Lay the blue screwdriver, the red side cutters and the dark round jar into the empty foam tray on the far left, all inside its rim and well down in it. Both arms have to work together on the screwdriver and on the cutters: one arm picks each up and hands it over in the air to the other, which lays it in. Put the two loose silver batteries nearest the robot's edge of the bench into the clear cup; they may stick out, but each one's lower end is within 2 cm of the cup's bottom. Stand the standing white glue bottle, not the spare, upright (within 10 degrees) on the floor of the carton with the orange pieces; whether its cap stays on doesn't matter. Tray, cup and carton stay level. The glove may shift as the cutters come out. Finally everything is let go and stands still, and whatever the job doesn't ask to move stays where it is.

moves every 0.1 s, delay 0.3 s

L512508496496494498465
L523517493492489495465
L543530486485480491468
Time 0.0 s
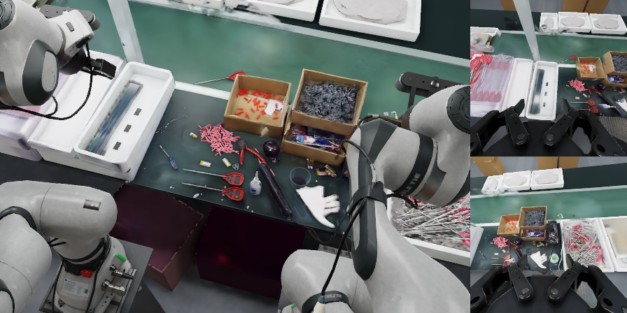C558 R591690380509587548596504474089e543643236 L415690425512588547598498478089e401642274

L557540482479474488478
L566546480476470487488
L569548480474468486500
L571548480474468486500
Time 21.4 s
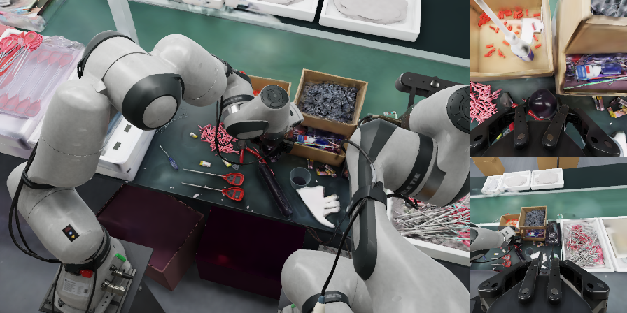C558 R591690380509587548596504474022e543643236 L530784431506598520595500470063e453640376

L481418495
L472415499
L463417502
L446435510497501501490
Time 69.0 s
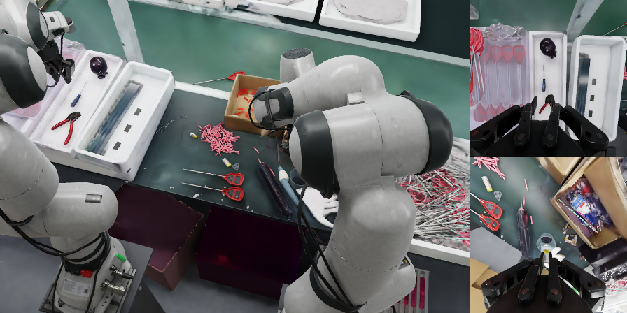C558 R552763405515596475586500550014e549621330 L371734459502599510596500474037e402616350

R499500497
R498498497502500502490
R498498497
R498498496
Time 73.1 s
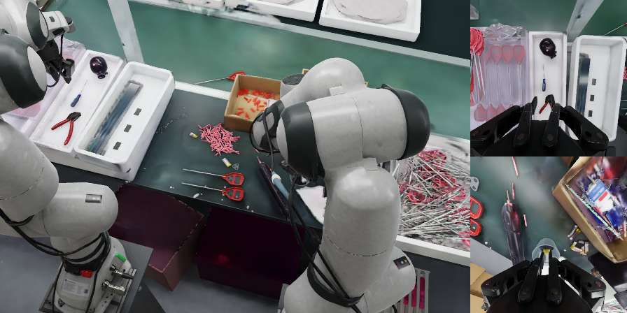C558 R553779401515596476586499551014e545626338 L371734459502600510596500473037e402616350

R497501502
R497500501
R497500501
hold
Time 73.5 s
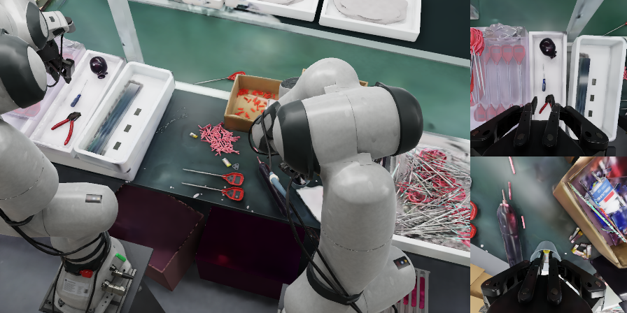C558 R552782402515596475586499551014e544628341 L371734459502600510596500473037e402616350

hold
hold
hold
hold
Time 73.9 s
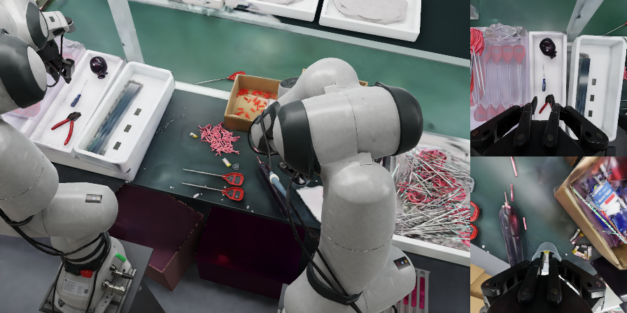C558 R552782402515596476586500551014e544628341 L371734459502600510596500473037e402616350

hold
hold
hold
R500499499500501500514
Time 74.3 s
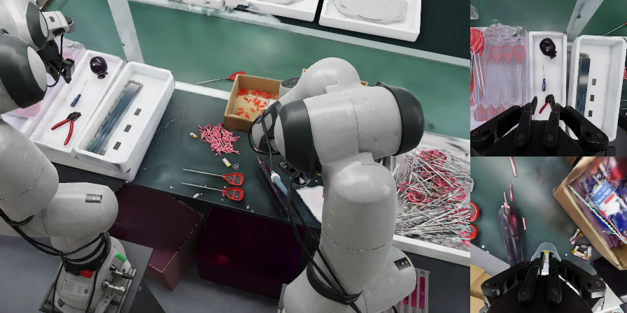C558 R552782402514596476586500551014e545628341 L371734459502600510596500473037e402616350

R500499499500501500505
R500499499500501500505
hold
hold
hold
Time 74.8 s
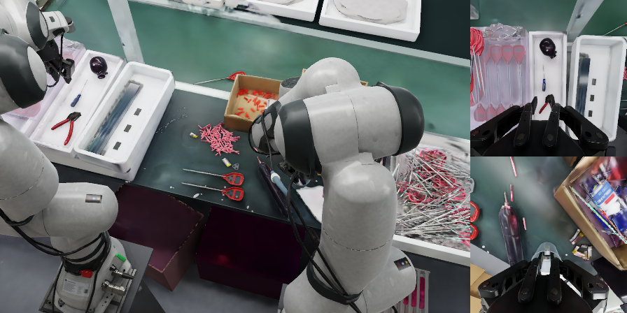C558 R552782402514596476586500551020e545628341 L371734459502600510596500473037e402616350

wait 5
R499490502
R498481504
R497472506
R496466506
R494453509
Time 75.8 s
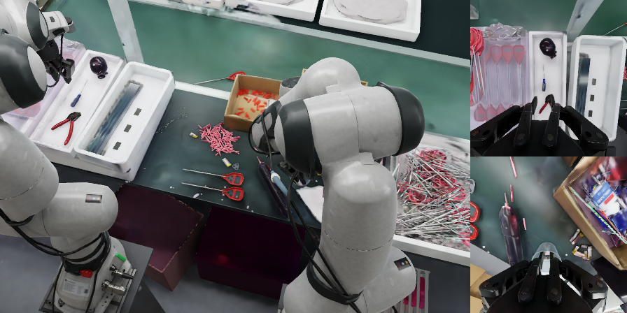C558 R552781402514596476586500550019e545627340 L371734459502600510596500473037e402616350

R492444511
R474447515500498499500
R455454518501496499500
R434474518502495499500
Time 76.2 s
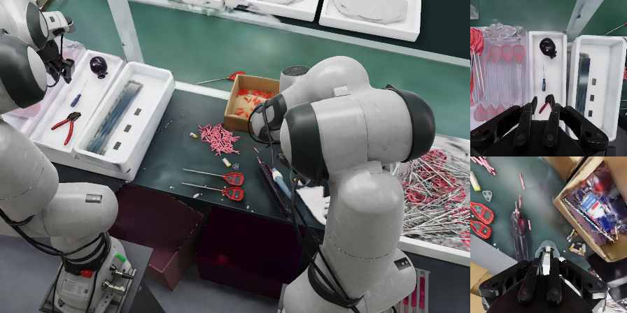C558 R550772405512596476587501550019e546624336 L371734459502600510596500473037e402616350

R421492517501494499500
R414505517501494499500
R413513518500495499500
R421525520500495499500
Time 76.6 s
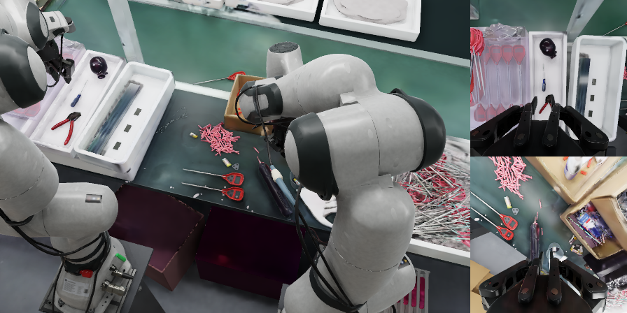C558 R536758411511597480585501552019e546622330 L371734459502599510596500473037e402616350

R429533521500496499500
R445544519
R457551519
R469554517
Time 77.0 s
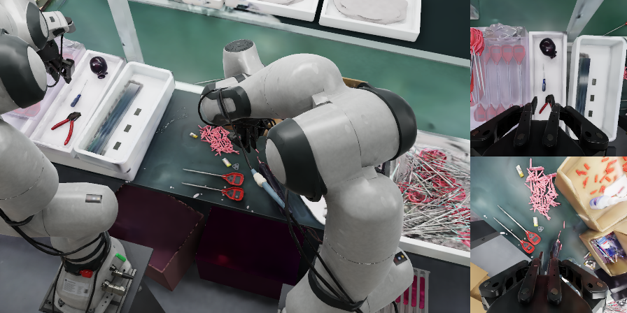C558 R511759414511598484582501558019e539625334 L371734459502599510596500473037e402616350

R477554515
R484540511
R489526509
R491514507
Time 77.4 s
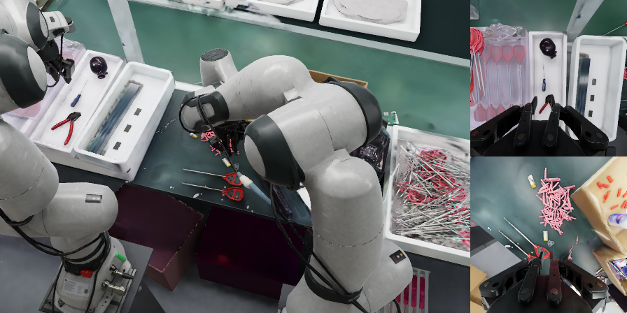C558 R499771417511598483581501559019e532632342 L371734459502599510596500473037e402616350

R492507505
R493505504
R494506502
R495507501
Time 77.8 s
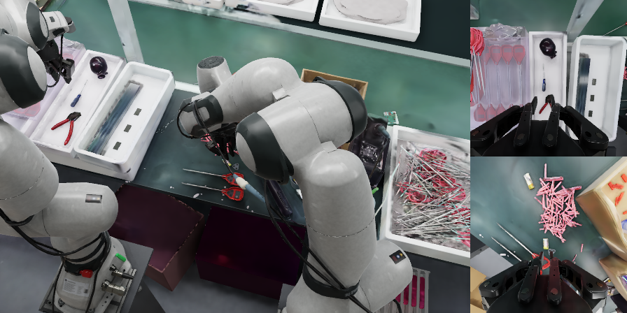C558 R497777419512598483581501559019e529637347 L371734459502599510596500473037e402616350

R497507500
R499505500
R500502501
R501500502
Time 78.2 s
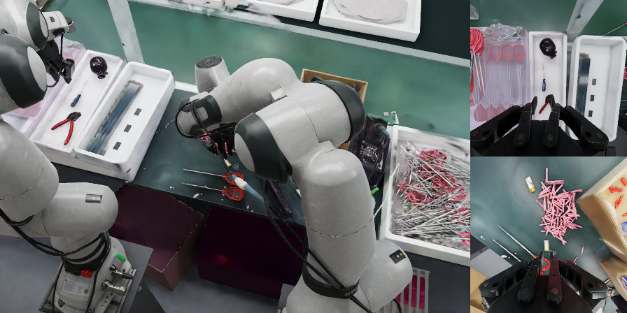C558 R495778420512598483581500559019e528637347 L371734459502599510596500473037e402616350

R501498501
R502498501
R502499500
R502499500
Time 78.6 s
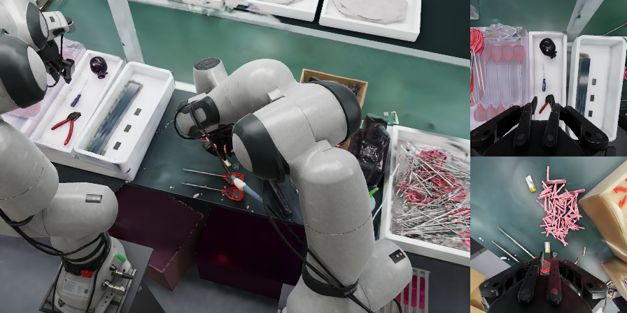C558 R495779420512598483581500559019e527638348 L371734459502599510596500473037e402616350

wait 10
R500507498500500500506
R499516498500500500506
R500522497500500500505
R500528497
R500526498
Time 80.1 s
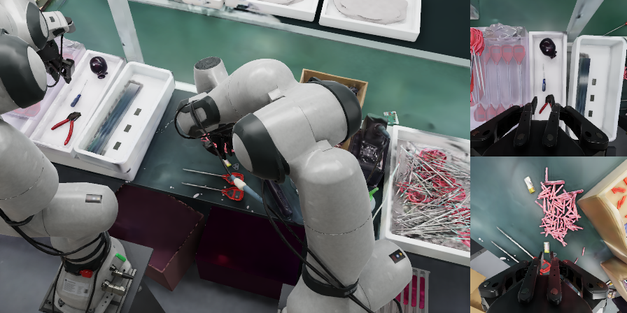C558 R495779420512598483581500559023e527639348 L371734459502599510596500473037e402616350

R499521499
R498515500
R498510501
R497507501
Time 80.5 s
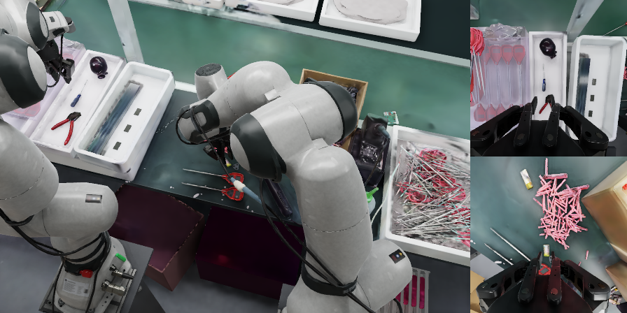C558 R496785419512598484581500559025e526640349 L371734459502599510596500473037e402616350

R497506501
R497506501
R497506501
R497505501
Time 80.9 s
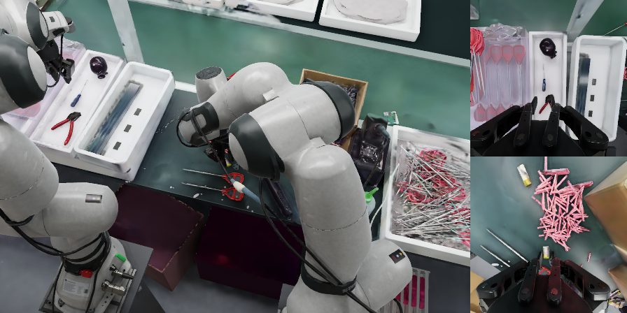C558 R496787419513598484581500559025e526642350 L371734459502599510596500473037e402616350

R497504501
R497502502
R498501502
hold
hold
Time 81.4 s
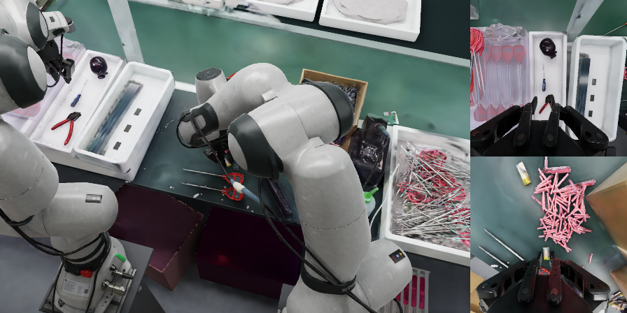C558 R495788419512598483581500559025e525642351 L371734459502599510596500473037e402616350

hold
hold
hold
R501499499499500500475
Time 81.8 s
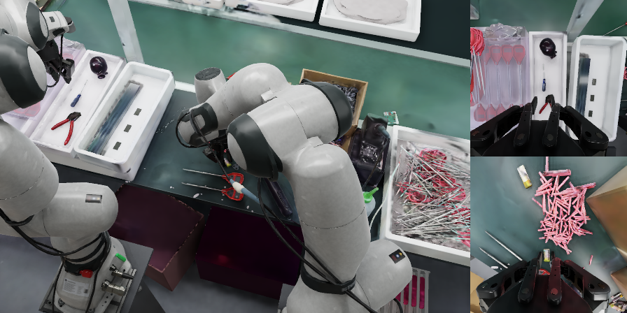C558 R495788420512598484581500559025e525643351 L371734459502599510596500473037e402616350

R501499499499500500475
R501500499499500500477
R502500499499500500487
R502500499499500500487
R502500499499500500487
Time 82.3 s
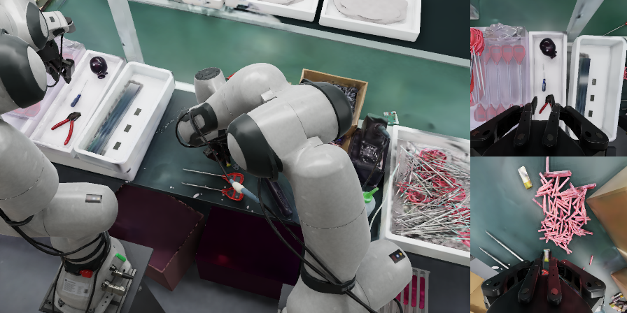C558 R494788420512598484581500559013e525643351 L371734459502599510596500473037e402616350

R502500498
R501500498
hold
hold
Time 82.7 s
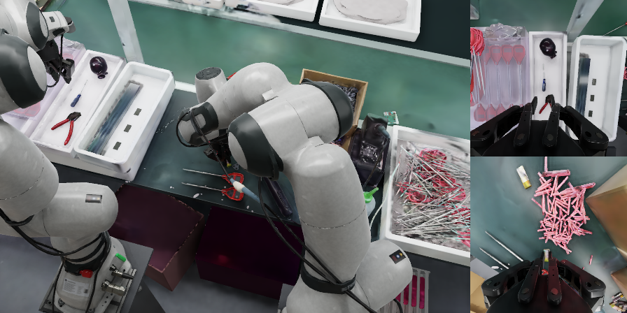C558 R495788420512598483581500558013e526643351 L371734459502599510596500473037e402616350

R500489499
R500478499
R502459499501500500490
R505441498502501501490
R516424494503502501490
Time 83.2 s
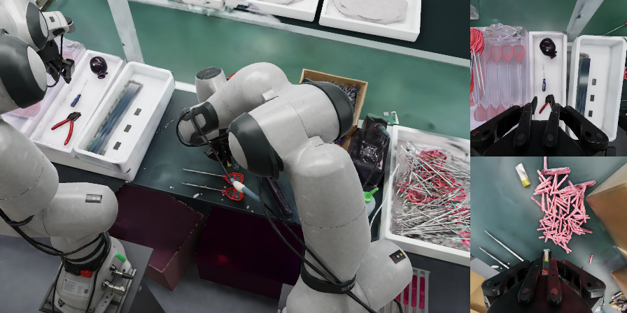C558 R495788419512598482581500558013e526642351 L371734459502599510596500473037e402616350

R528415489503503502490
R551427480504503501490
R569443472504503501490
R583462465503502501490
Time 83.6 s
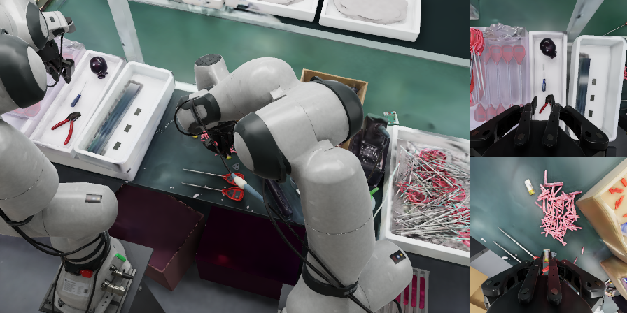C558 R495775421511598482582501557013e529637346 L371734459502599510596500473037e402616350

R589475462503501501490
R590481462504501500490
R588483464506501501490
R580491466506500501490
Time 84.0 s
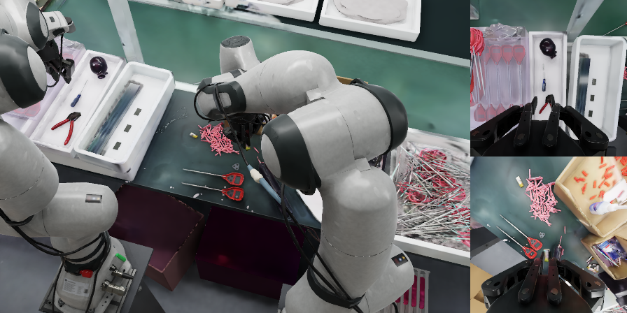C558 R513759417509598483585502553013e540625335 L371734459502599510596500473037e402616350

R574498467507500501490
R556515472506499501490
R540529476505498500490
R522538482504497500490
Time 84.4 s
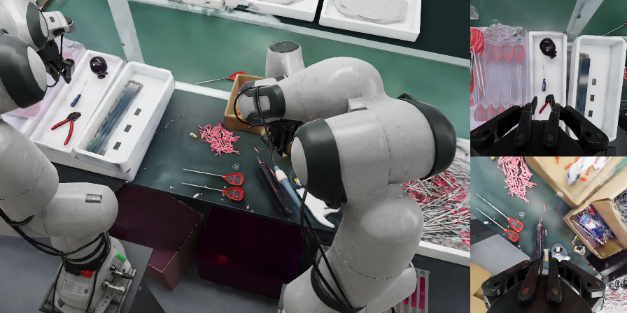C558 R539756409507598483587502549013e549619326 L371734459502599510596500473037e402616350

R511542488504497499490
R506531494504497499490
R504519498503497499490
R503508501503497499490
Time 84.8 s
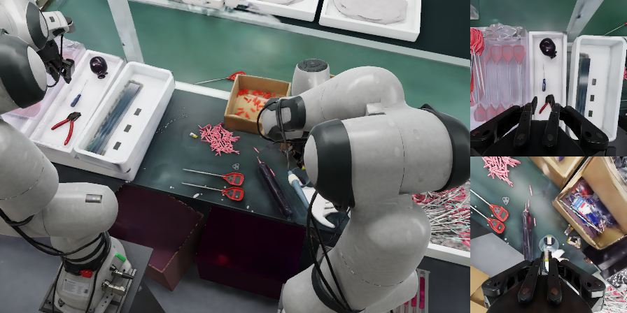C558 R551763402506599485588502548013e553618323 L371734459502599510596500473037e402616350

R502501503503497500490
R502499503504498500490
R502499503503498500490
R502499501503498500490
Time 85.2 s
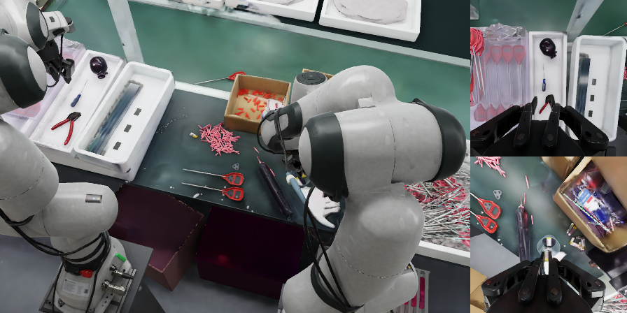C558 R552770400507599485587502549013e552620327 L371734459502599510596500473037e402616350

R503499499
R503499498
R502498497
R500497498
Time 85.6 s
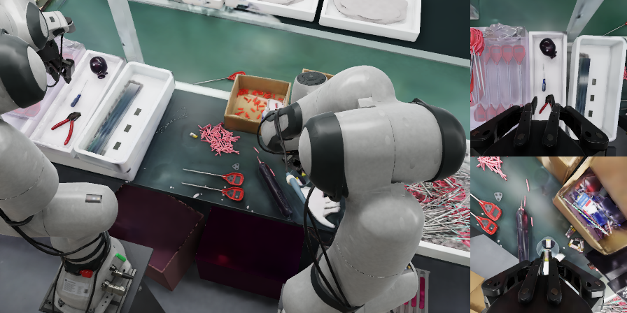C558 R552770402506599487587501550013e552620327 L371734459502599510596500473037e402616350

R499497499
R499497500
hold
hold
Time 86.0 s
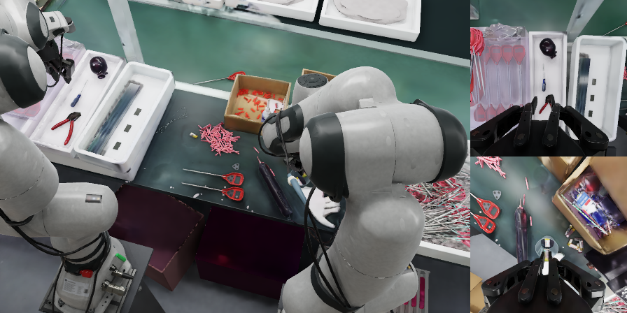C558 R553770401507599488586500551013e552620327 L371734459502599510596500473037e402616350

hold
hold
hold
R499509499
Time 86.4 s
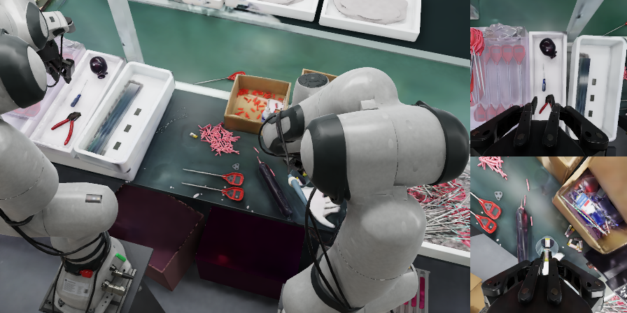C558 R552769401507599489586500551013e552619326 L371734459502599510596500473037e402616350

R499517499
R499523500
R499529502
R499530503
R498529504
R497527504
R496526505
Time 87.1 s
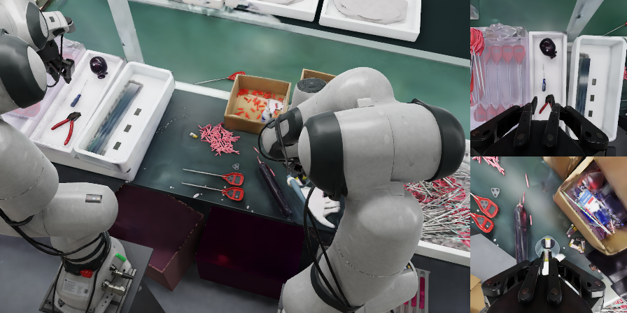C558 R553773400507599489586500551013e552620328 L371734459502599510596500473037e402616350

R495520505
R495515506
R495511506
R495508507
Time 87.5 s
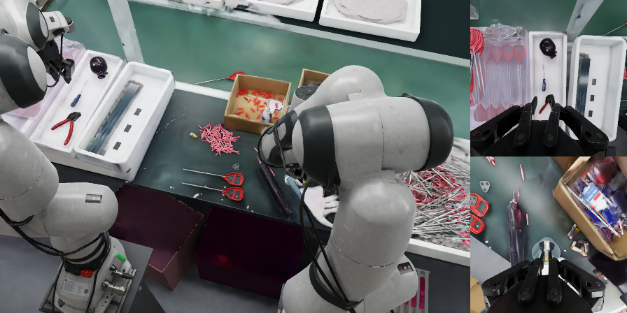C558 R553779400508599489586499552013e550622333 L371734459502599510596500473037e402616350

R495507507
R495507507
R496507506
R498506505
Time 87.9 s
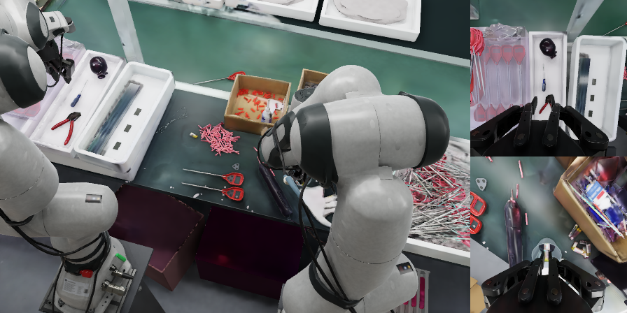C558 R553780400508599489586499551013e550623334 L371734459502599510596500473037e402616350

R500504503
R502501502
hold
R501498500
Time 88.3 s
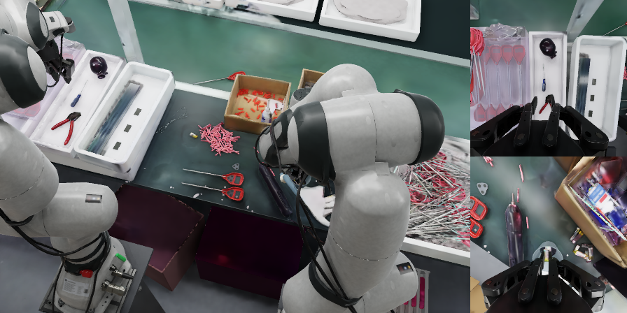C558 R552782401507599488586500551013e549624336 L371734459502599510596500473037e402616350

R500498499
R499498498
R499498498
R499498498
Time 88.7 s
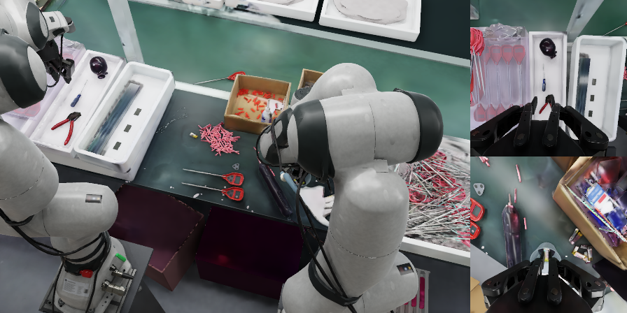C558 R552782402507599488586500551013e549625337 L371734459502599510596500473037e402616350

R499498498
R500498498
R500498498
R500498498
R500498498
R500498498
R500498498
R500498498
R500499498
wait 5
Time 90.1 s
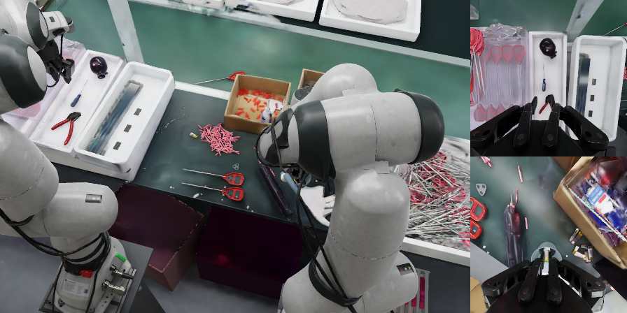C558 R552782401506599488586500551013e549624337 L371734459502599510596500473037e402616350

R500500500499500499514
R500500500499500499506
R500500500499500499506
hold
hold
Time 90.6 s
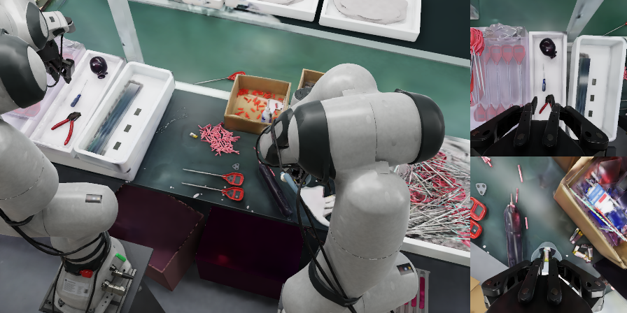C558 R552782401506599488586500551017e549624336 L371734459502599510596500473037e402616350

hold
hold
R501500502
R502500502
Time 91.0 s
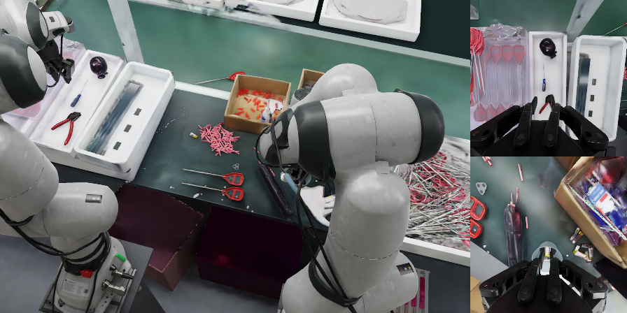C558 R552782401507599488586501551019e549624336 L371734459502599510596500473037e402616350

R502500502
R502500502
R501493502
R499485503
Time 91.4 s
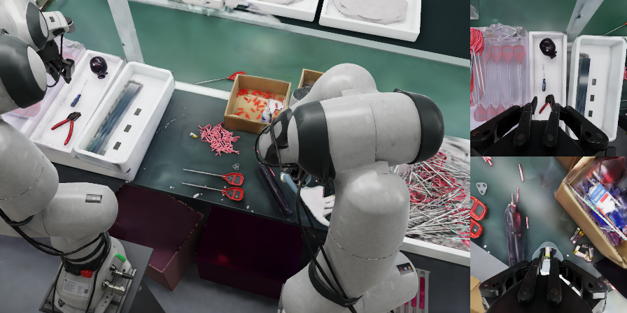C558 R552782401507599487586500551019e549624336 L371734459502599510596500473037e402616350

R498478503
R497472503
R497464503
R496458503
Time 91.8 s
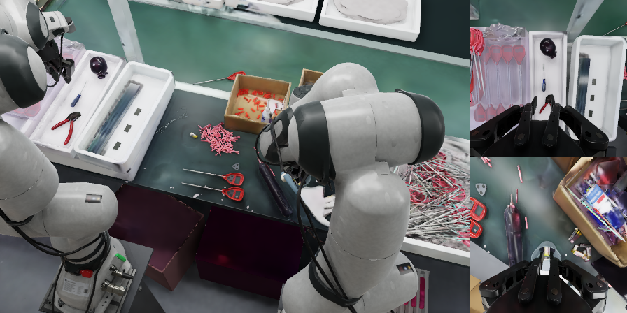C558 R552780402508599487586500551019e549624335 L371734459502599510596500473037e402616350

R498449501
R500441498
R507443488
R514447478
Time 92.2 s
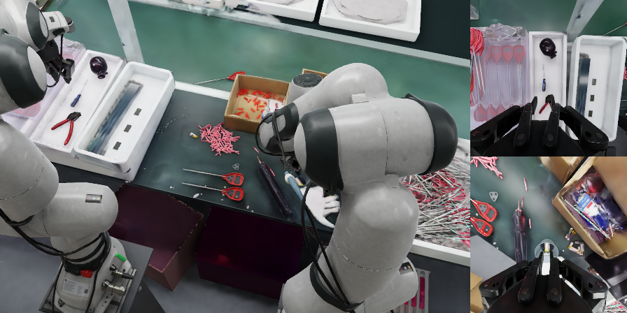C558 R551771403508599487586500551019e551621329 L371734459502599510596500473037e402616350

R517459472
R518470468
R513483474
R507493481
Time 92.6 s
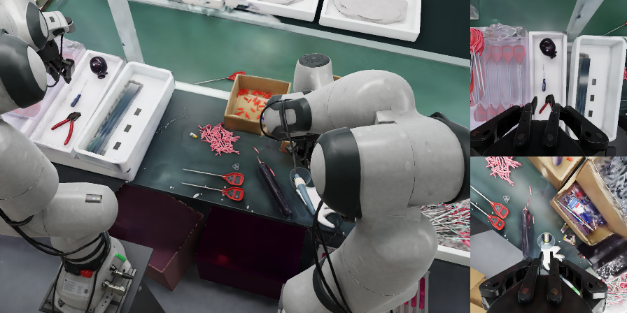C558 R554754402508599486586500550019e555617316 L371734459502599510596500473037e402616350

R502499488
R500502493
R500503495
R500502496
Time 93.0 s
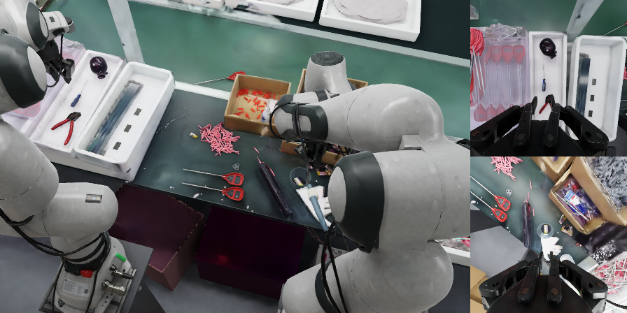C558 R558748396508599487587500550019e559615306 L371734459502599510596500473037e402616350

R500502497
hold
hold
R499500502
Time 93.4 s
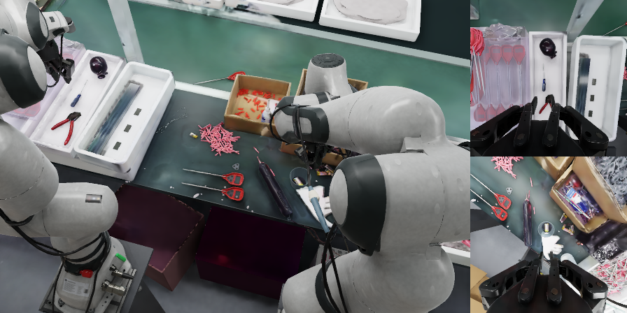C558 R558748395508599486587500550019e559615305 L371734459502599510596500473037e402616350

R499500502
R499500502
hold
hold
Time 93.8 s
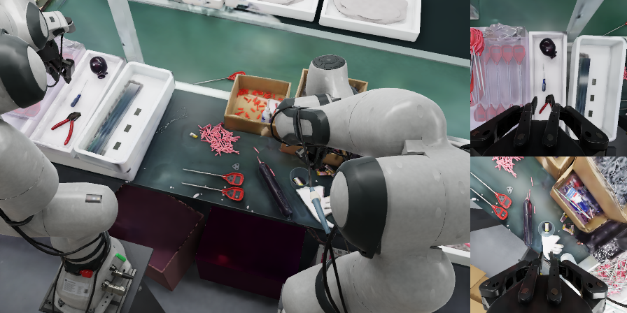C558 R558748394508599487586500550019e559615304 L371734459502599510596500473037e402616350

hold
hold
hold
hold
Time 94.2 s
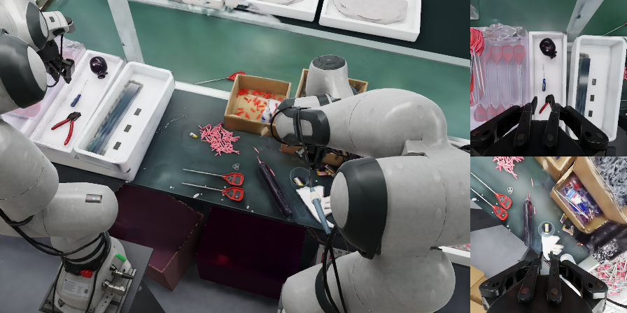C558 R558748395508599488586500551019e559614304 L371734459502599510596500473037e402616350

hold
hold
hold
hold
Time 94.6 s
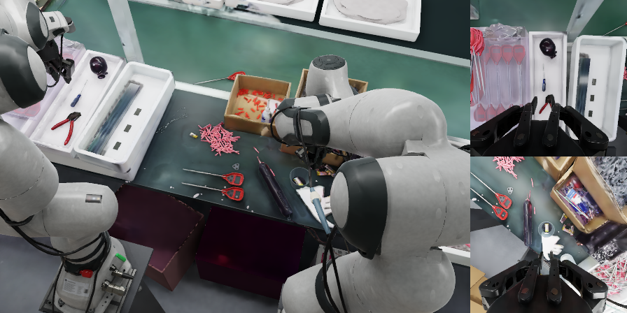C558 R558748395508599488586500551019e559614304 L371734459502599510596500473037e402616350

hold
hold
hold
hold
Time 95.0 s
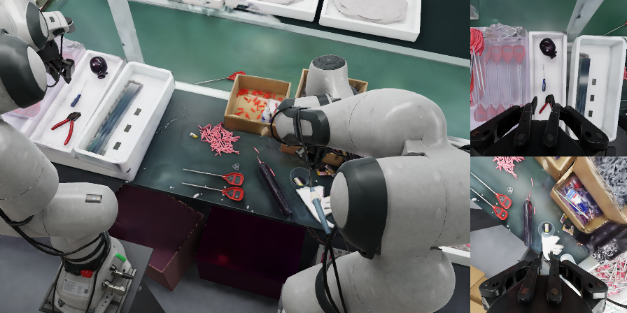C558 R558748395508599488586500551019e559614304 L371734459502599510596500473037e402616350

done
